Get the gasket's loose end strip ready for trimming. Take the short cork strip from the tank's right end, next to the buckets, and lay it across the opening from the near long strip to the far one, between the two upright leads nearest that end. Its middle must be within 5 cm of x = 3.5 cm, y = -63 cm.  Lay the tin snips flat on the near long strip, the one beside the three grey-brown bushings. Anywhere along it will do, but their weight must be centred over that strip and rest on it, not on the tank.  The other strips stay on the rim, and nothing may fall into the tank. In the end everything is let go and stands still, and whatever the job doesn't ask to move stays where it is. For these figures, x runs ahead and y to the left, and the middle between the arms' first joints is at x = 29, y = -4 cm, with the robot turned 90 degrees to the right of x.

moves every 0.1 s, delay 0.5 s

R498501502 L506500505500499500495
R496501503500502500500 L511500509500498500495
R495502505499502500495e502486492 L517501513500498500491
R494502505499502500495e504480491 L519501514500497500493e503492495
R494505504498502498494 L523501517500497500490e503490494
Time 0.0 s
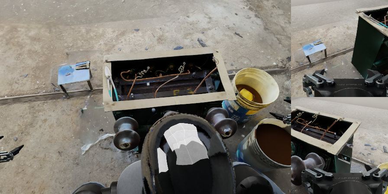C560 R640699357449556566579500561104e637680232 L362704320530560574593498464104e399668197

R492504505499502499500 L526503517499497500493
R490504507499503500495e501488495 L529502520499497499490
R490504508499504500500e502485494 L530501521500496500493
R489506507498503498495 L530501522500496500491e499490498
R487504509498503499500 L531501522500497499494e495483499
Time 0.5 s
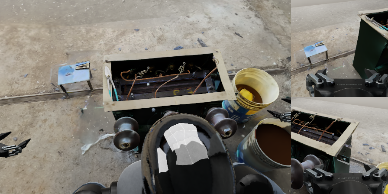C560 R639700359451556567581501558100e638676230 L367703325527560576595498468095e401667196

R486505510498504500500 L529504519498497501491
R486504511499504499500e503488499 L529503519499497500493
R486504510499504499495e504483498 L532501522500497500490e491493507
R487506508498503499495 L530501522500496500493e488487508
R486506509498503499494 L531503519499497500490
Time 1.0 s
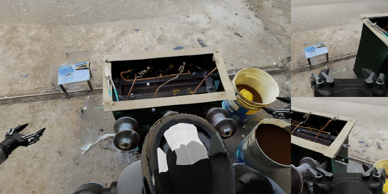C560 R635702364457558569585501552092e638672228 L381704337520560578597497477081e401666195

R486505511498504499500e505488503 L530504519499497500493
R485503511499504500495e506483503 L531502521500497500491e483490517
R487507508498504499500 L531501521500497500493e480483521
R487507508498504499500 L530503519499497500490
R485504510498503499500e506488508 L530503520499496500493
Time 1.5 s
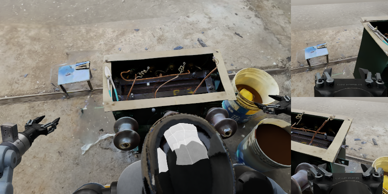C560 R630704369464561571590501544087e639669228 L395705347513561578599497486068e397663199

R485503511499503499495e508479509 L530502521498495500491e474482539
R487506510498504499495 L532501520497495500494e472477547
R487507509498504499494 L530503519496495500490
R486506509498504499500 L530502520496495500493
R486506508498504499495e507483513 L529502521496495500490
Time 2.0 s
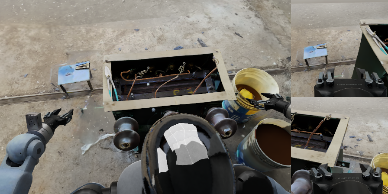C560 R625707375471563572593501536082e641665231 L409706358506562579600497495054e388659210

R487506509498503499500 L529501521496495500493
R487506509498503499500 L527501521496494500491
R487506509498504499500 L526501522497494500494
R486504509499504499495e507483518 L526500522497494500491
R487504509499503500495e506480518 L526501522496494500493
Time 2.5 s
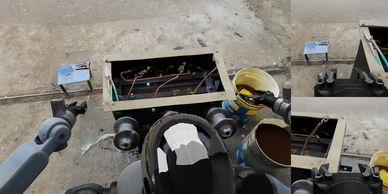C560 R619709381479565573596501527074e645658236 L423708368497567575600496507041e376650237

R489506507498503499494 L526501523496494500490
R491505507498503499500 L525501522497493500493
R492502503 L514500514499496500500
R495502503500501500500e502489508 L513500512498497500500
R495502504500502500500e502487510 L514501513497495500500
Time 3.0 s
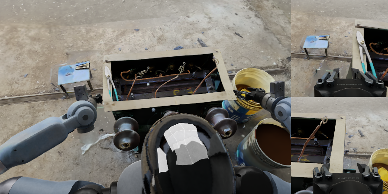C560 R614711386485567573598500520070e648653244 L436709377490572569598496518030e374642268

R494504502 L516499514499496500500
R496502502499501499500 L511501511499496500500e515485522
R497501502 L509501509498497500500e514483518
R495500502 L506498509
R497501501 L505499507500498500500
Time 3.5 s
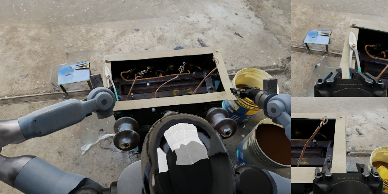C560 R611713389489568572599500515065e650648250 L448710386483576563596497529021e383636294

R497501501500501500500e501493504 L504501504499498500500
R497501501e501493505 L504500504
R497501501 L504500505499498500500e508489507
R498501501 L504500504e509487508
R498501502499501500500 L503498506500499500500
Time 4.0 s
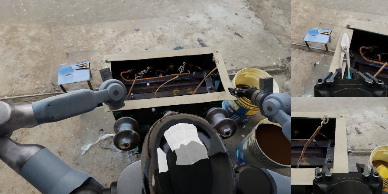C560 R609713390491569572599499513065e651647254 L454710390481577560594498533021e390631305

L501500503
hold
hold
hold
hold
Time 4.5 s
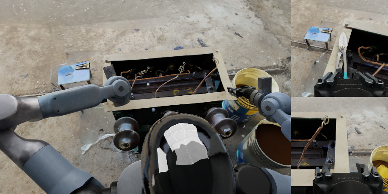C560 R608714391492569572599499512065e651645255 L456710392479579558593498536021e394628309

R499508509 L498507508
R498516518501500501500 L495514515
R499524517 L493521513
R501527513 L495523510
R500521507 L497519505
R500515503 L498513501
R500509501 L499507500e504498504
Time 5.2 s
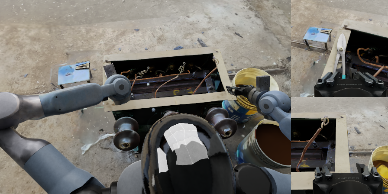C560 R608714393492569572599499512065e651645258 L456711394480578559593497536021e394628310

R499506500 L500505500e504497504
R500503500 L499502501
R499503499
R499502499500500500460 L500500500500499501479
R499502499500499500460 L500500500500499501479
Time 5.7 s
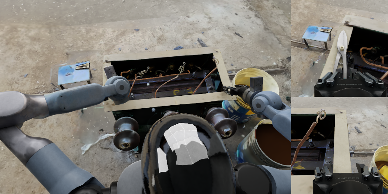C560 R607724399492569572599500512065e652645267 L454720399479579558593498536021e396631313

R499501499500499500460 L500500500500500500488
R499501499499500500460 L500500500500500500488
R499501499499500500460 L500500500500500500488
R499501499500500500460
R499493499 L500495499
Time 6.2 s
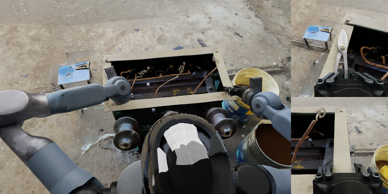C560 R608725399492569572599500512049e652645267 L454721399478578558593498537013e397631314

R499485499 L500489499
R499473501 L500480499
R501465503 L500473501
R501475504 L501480503
R501489504 L500491503
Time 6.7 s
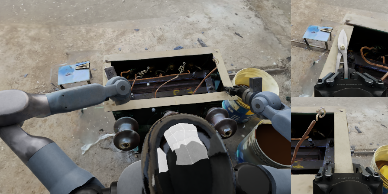C560 R608725399492569572599500512045e652645267 L454721399478578558593498537013e397631314

R501498501 L499497501
R501498501 L499497501
R501497501 L499497501
R501497501 L499497501
R501498501 L499497501
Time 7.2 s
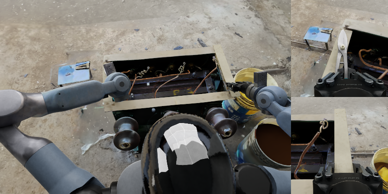C560 R607716399491569572599500512045e652646264 L455714398479579558593498537013e396628312

L500498501
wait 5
R500494501 L502499496500504500490
R500488501 L504499491500509501490
R500481500502500500490 L505499485499514501490
R500477500503500500490 L507500481499517501490
R496473500503500500490 L506499480500518501490
R492470500503500501490 L508499479499519501490
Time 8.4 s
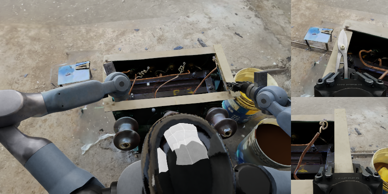C560 R607715399492569572599500512045e652646264 L455713398479578558593498536013e395628311

R484473500503500501490 L508499480499518501490
R479476500503500500490 L508499481500518501490
R470484499 L509501481499518501490
R467490499501500500490 L509501482499518501490
R464496499 L510500484499518501490
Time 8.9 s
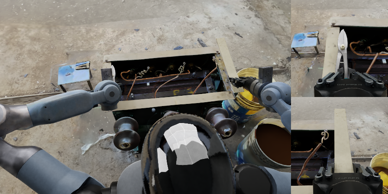C560 R607704399492566574599500511045e652647262 L458712391495578562600501508013e388628300

R463499499 L509500484499518501490
R464500498 L510500486499518501490
R465500498 L510501487499518501490e498492486
R465501499 L512502488499518501490e500487491
R465501499500500500490 L511502489499517501490
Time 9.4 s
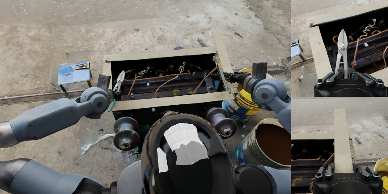C560 R595695399493564577600500509045e652647268 L463711382514579560596503473013e381630287

R466505498 L514502490499517501490
R466509498 L515503491499517501490
R472520497498500500490 L519504494499518501490e510476514
R476527497497500500490 L520506496499518501490e515469520
R485532498496499499490 L519505501500518502490
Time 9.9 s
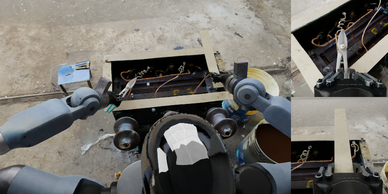C560 R578694399493563577600500509045e651647282 L470711374532580551580505441013e379628280

R493534499496499499490 L520506503499517502490
R498536499497500499490 L520507503499518501490
R499537498497500500490 L518506503499518501490e522480528
R499535498497500500490 L514507504499517501490e523481527
R501529499497500499490 L510507504500516502490
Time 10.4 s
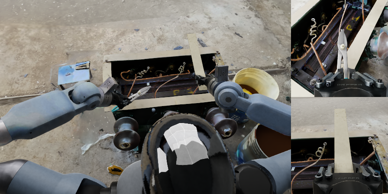C560 R565700399494564577600500508045e648647297 L480712370545580538558506419013e382621284

R499519498 L505506503499509501490
R500511499e498494504 L505509501499504500490
R499509499e498492504 L506511501
R500506500 L507511500499502500490
R500505501 L507509500
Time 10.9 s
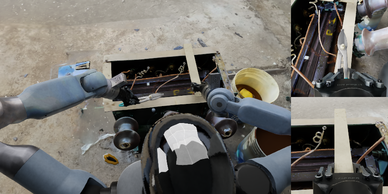C560 R563717399494568574600500508045e646649301 L491715371554582519523508403013e393613299

R499505501 L506507500499502499490
R499505500 L504506500
R499506499 L503504500
R499507499 L502505500
R499508499 L502506500
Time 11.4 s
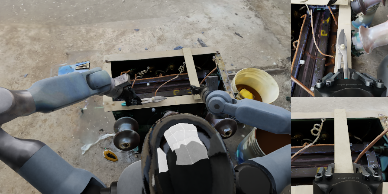C560 R563722399494569573600500508045e645648303 L494720371554583515515507401013e397613305

R499508499 L501506500
R499506499 L500504499
R499504499 L500502500
R499503499
R499503499
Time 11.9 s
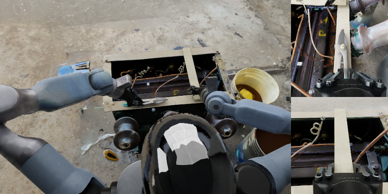C560 R563724399494568573600500508045e645648304 L495722371554583513513507401013e398614307

R499503499
hold
hold
hold
R500501500499500500518 L500501499500500500514
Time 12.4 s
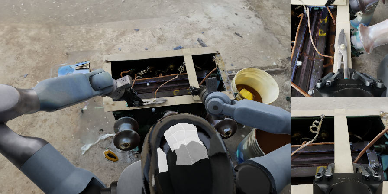C560 R563725399494568573600499508045e645649304 L495723371554583513513507401013e398614307

R500501500499500500518 L500500499500501500507
R500500500499500500515 L499500499500500500505
L499501499
hold
hold
hold
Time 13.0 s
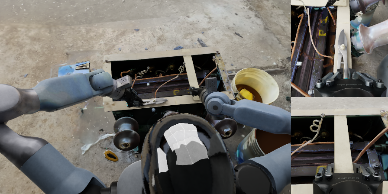C560 R563726399494569572600500508052e645649304 L496723371555582513513507401017e398614307

R501493499 L498494499
R501486498 L498487498
R501477489 L492477498
R502473481 L486471497
R501473480 L484472499
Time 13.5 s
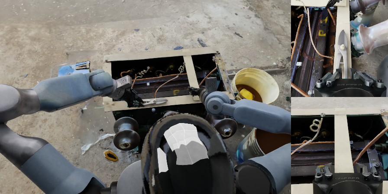C560 R563726399494569572600500509062e645649304 L496723371555582513514507401020e398614307

R500476482 L485475498
R499486489 L492486499
R499495496 L498495500
hold
hold
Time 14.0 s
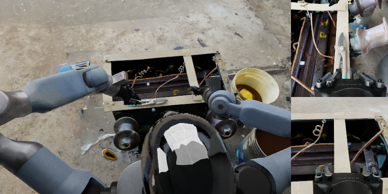C560 R564718395495570571600500508062e646647300 L492715370555583513514506401020e395611302

hold
hold
hold
hold
hold
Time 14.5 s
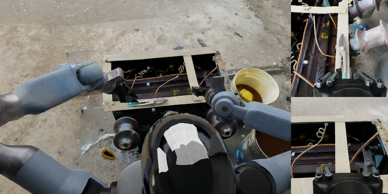C560 R564712390494569572600500508062e648646295 L489709370555582513514507401020e393609297

hold
hold
hold
hold
hold
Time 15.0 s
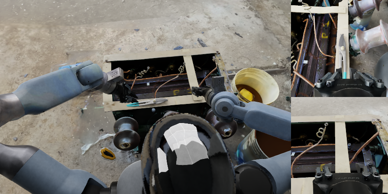C560 R564712390494569572600500508062e648646295 L489709370555583513514507401020e393609297

hold
hold
hold
hold
hold
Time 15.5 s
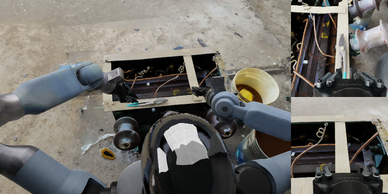C560 R564712390494569572600500508062e648646295 L489709370555583513514507401020e393609297

done
